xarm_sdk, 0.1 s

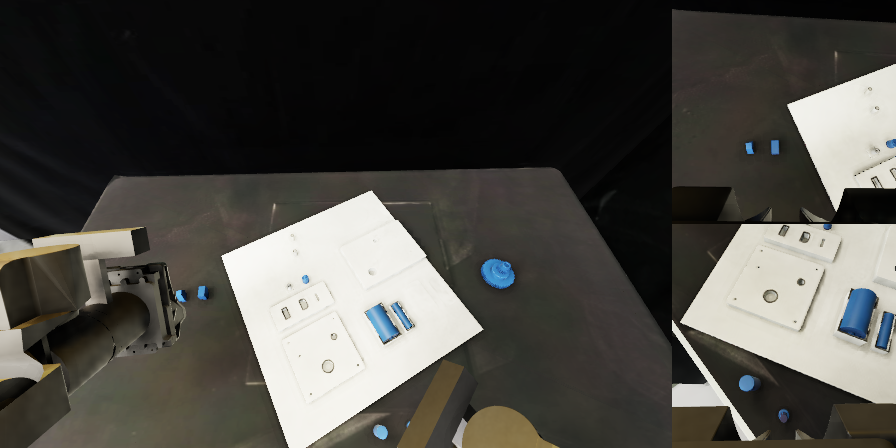R 142 -94 72, 40 44 -80, 74 -68 0, 21. L 308 259 142, 67 2 -74, 3 -100 0, 24. Camera 173 26 553, 56 -3 -83, -7 -100 -1
right.set_servo_cartesian([142.1, -94.3, 72.5, 179.9, -36.7, 47.5])
right.set_gripper_position(236)
left.set_servo_cartesian([308.1, 258.9, 142.3, -179.8, -42.1, 1.6])
left.set_gripper_position(281)

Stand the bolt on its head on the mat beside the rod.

right.set_servo_cartesian([124.4, -113.8, 96.1, 179.9, -36.0, 47.5])
right.set_gripper_position(244)
left.set_servo_cartesian([308.1, 258.9, 142.3, -179.8, -42.1, 1.5])
left.set_gripper_position(293)
